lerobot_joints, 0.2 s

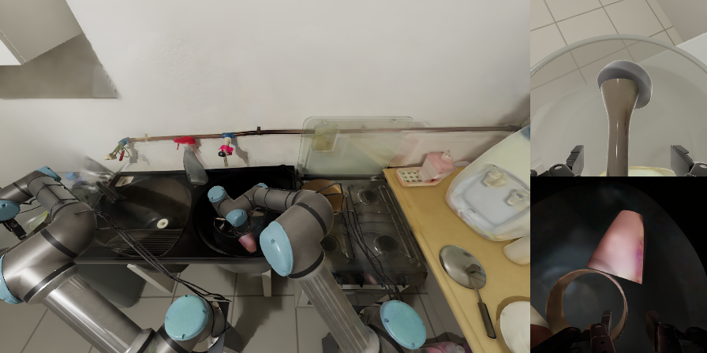R joints 134 -40 78 -124 -95 -3, 443 262 -65, 1 -12 -99, -73 68 -9, 40. L joints 148 -32 39 -105 -74 86, 297 1172 128, -16 28 -95, 47 87 18, 88. Camera -106 58 970, 66 4 -75, 3 -100 -2
{"right_j1.pos": 134.0, "right_j2.pos": -39.5, "right_j3.pos": 78.0, "right_j4.pos": -124.5, "right_j5.pos": -95.4, "right_j6.pos": -2.6, "right_grip.pos": 45, "left_j1.pos": 148.1, "left_j2.pos": -32.2, "left_j3.pos": 38.5, "left_j4.pos": -105.4, "left_j5.pos": -73.5, "left_j6.pos": 86.0, "left_grip.pos": 100}

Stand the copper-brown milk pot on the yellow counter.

{"right_j1.pos": 133.7, "right_j2.pos": -37.6, "right_j3.pos": 78.5, "right_j4.pos": -127.1, "right_j5.pos": -95.3, "right_j6.pos": -2.6, "right_grip.pos": 46, "left_j1.pos": 148.1, "left_j2.pos": -32.2, "left_j3.pos": 38.5, "left_j4.pos": -105.4, "left_j5.pos": -73.5, "left_j6.pos": 86.0, "left_grip.pos": 100}
